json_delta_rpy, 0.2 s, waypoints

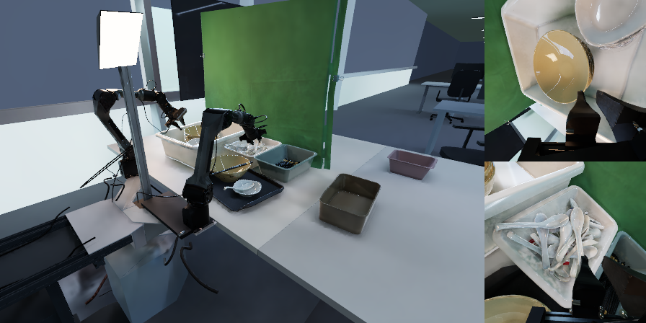R 525 -108 150, 65 25 -71, 63 -71 32, 32. L 320 292 198, 57 -1 -82, -82 -4 -57, 25. Camera -410 -908 572, 66 63 -40, 70 -72 1

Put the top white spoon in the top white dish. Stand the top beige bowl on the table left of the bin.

{"right": {"position": {"x": 10.0, "y": 7.6, "z": 2.9}, "rotation": {"roll": -0.5, "pitch": -0.2, "yaw": 1.5}, "grip": 0.31}, "left": {"position": {"x": 3.9, "y": -3.2, "z": -0.9}, "rotation": {"roll": 1.3, "pitch": 0.9, "yaw": -2.0}, "grip": 0.24}}
